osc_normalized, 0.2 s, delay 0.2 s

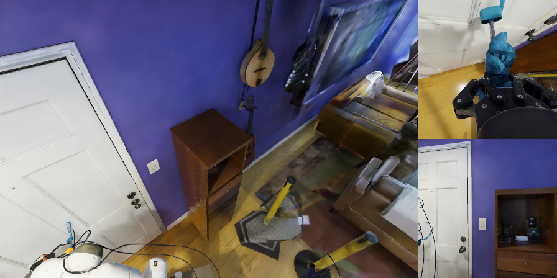R 310 488 -505, 48 -36 -79, 5 -90 44, 56. Camera -163 -228 856, 66 -20 -72, -29 -96 0

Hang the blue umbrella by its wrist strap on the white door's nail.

[0.102, -0.026, -0.114, 0.060, -0.208, 0.058, 0.58]
